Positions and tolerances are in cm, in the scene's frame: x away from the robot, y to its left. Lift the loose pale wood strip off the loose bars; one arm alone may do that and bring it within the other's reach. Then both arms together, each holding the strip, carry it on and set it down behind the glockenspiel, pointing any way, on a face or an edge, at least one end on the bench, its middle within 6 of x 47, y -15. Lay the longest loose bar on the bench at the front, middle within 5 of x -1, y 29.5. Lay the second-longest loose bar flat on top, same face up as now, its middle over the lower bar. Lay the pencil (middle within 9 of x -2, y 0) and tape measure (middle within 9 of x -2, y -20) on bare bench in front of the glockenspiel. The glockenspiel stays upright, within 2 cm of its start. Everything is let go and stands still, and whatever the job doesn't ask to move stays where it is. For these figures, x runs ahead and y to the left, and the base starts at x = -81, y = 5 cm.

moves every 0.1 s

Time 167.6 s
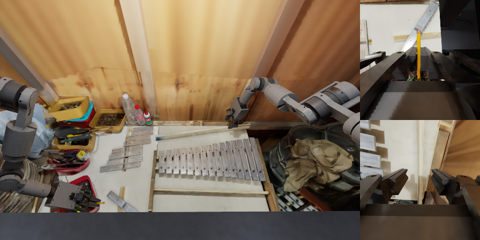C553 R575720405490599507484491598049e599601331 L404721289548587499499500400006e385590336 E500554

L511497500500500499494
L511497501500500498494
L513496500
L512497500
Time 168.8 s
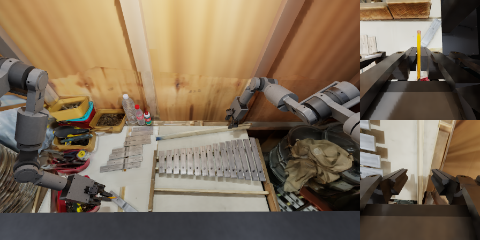C553 R575720405490599507484491598049e599601331 L419713294543590499499500400006e398577341 E500554

L509496507501500503494
L509496507501500503494
L510496508500500504494
L512496509500500504494
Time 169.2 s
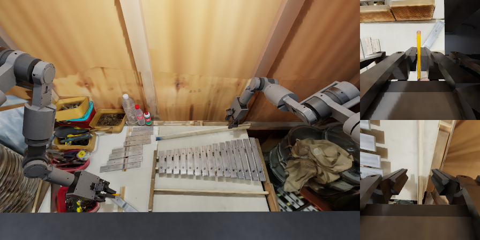C553 R575720405490599507484491598049e599601331 L423712297538592500499500400006e406572342 E500554

L512496509500500504494
L512495508500500504494
L512495509500501503494
L509496507500501503494
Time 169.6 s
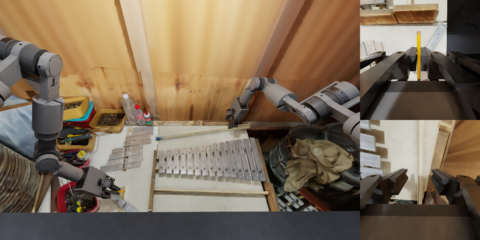C553 R575720405490599507484491598049e599601331 L427710300533594499499500400006e414565341 E500554

L509497507501500503494
L511496508501500504494
L512495508500500504494
L512495509500500504494e513483498
